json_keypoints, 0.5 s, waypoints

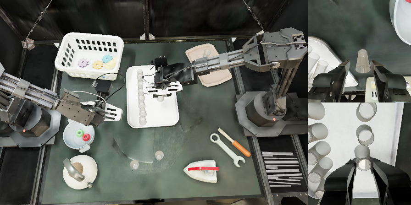R 92 -53 54, 17 3 -98, 4 -100 -2, 26. L 24 165 54, 43 -13 -90, 25 97 -2, 51. Camera -295 -3 842, 41 -2 -91, -5 -100 0
{"right": {"points": [71.3, -56.3, 171.6, 91.3, -30.4, 53.9, 93.1, -76.1, 53.1]}, "left": {"points": [-26.7, 180.6, 161.3, 33.3, 199.5, 53.1, 15.7, 130.4, 54.7]}}

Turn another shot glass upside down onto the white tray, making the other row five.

{"right": {"points": [73.1, -60.2, 166.5, 92.7, -38.5, 48.4, 94.6, -78.6, 48.1]}, "left": {"points": [-13.2, 180.3, 148.4, 47.5, 201.1, 40.8, 29.3, 131.4, 41.1]}}
